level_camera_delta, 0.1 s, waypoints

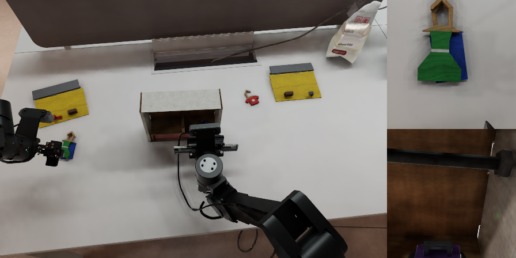R 26 688 404, -5 10 99, 100 1 5, 27. L -392 671 313, 5 94 33, 99 0 -15, 67. Camera 756, 0 87 50, 100 0 0

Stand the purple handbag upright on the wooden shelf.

R499507507499499499473 L500501500500501500499
